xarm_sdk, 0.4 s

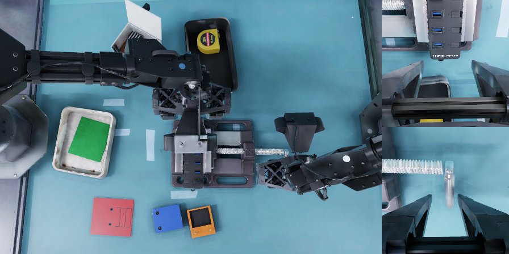R -93 -187 34, 7 1 -100, 1 -100 -1, 33. L 33 22 97, -8 1 -100, 1 100 1, 63. Camera -152 4 806, 22 3 -98, 0 -100 -3
right.set_servo_cartesian([-93.2, -186.7, 33.6, -179.7, -3.9, 0.3])
right.set_gripper_position(401)
left.set_servo_cartesian([33.1, 22.3, 96.9, 179.3, -4.8, 179.5])
left.set_gripper_position(763)

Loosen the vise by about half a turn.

right.set_servo_cartesian([-88.1, -193.8, 31.4, -180.9, -4.4, -0.6])
right.set_gripper_position(0)
left.set_servo_cartesian([32.7, 21.9, 99.2, 179.6, -4.8, 179.3])
left.set_gripper_position(778)
